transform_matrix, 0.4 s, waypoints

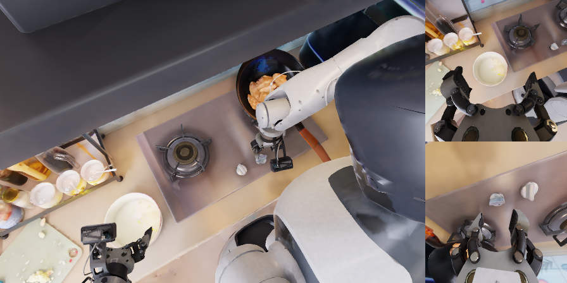R 302 -53 83, -10 2 -99, 28 96 -1, 60. L 247 453 254, 74 -30 -61, -37 -93 1, 121. Camera 86 281 968, 35 -20 -92, -49 -87 0
right matrix: -0.956 0.277 -0.099 0.302 0.277 0.961 0.019 -0.053 0.101 -0.009 -0.995 0.083; gripper: 0.060
left matrix: 0.566 -0.368 0.738 0.247 -0.218 -0.930 -0.296 0.453 0.795 0.007 -0.607 0.254; gripper: 0.121

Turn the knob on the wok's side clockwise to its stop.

right matrix: -0.958 0.268 -0.100 0.295 0.270 0.963 0.000 -0.053 0.096 -0.027 -0.995 0.020; gripper: 0.059
